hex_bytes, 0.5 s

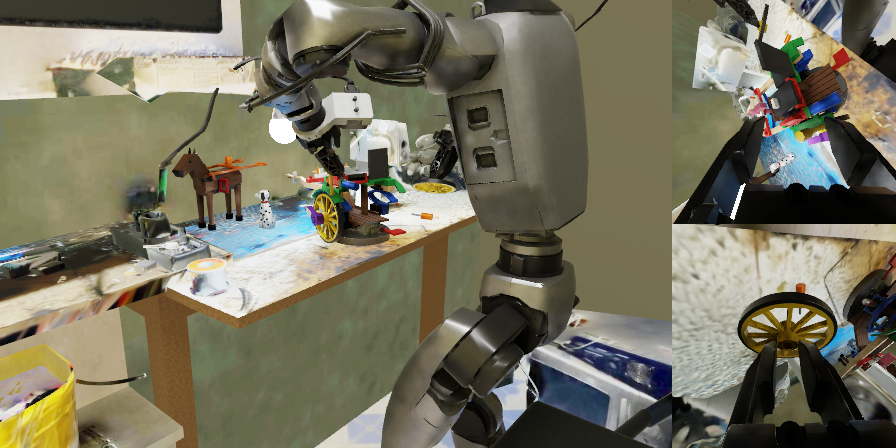R 201 229 1081, -45 88 -17, -57 -43 -71, 18. L 2 150 871, 38 67 64, 9 66 -74, 56. Camera 302, 0 29 96, 100 0 0

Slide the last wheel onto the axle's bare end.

8AF8C38026F188CAE2FFF80F79387B63673A5A74C3
